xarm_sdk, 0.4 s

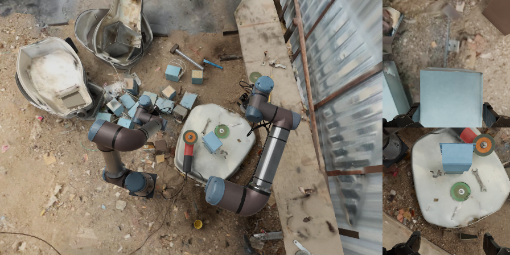R 446 -279 424, -1 0 -100, 71 71 -1, 88. L 495 340 -32, 0 0 -100, -86 51 1, 87. Camera -58 -27 1615, 30 4 -95, 13 -99 0
right.set_servo_cartesian([446.4, -278.7, 423.6, -179.6, -0.1, 135.0])
right.set_gripper_position(850)
left.set_servo_cartesian([495.3, 340.4, -32.5, 179.7, 0.1, -120.5])
left.set_gripper_position(846)

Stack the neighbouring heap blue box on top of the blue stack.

right.set_servo_cartesian([446.4, -278.6, 423.6, -179.6, -0.1, 135.0])
right.set_gripper_position(848)
left.set_servo_cartesian([495.4, 340.3, -50.7, 179.7, 0.1, -120.5])
left.set_gripper_position(850)
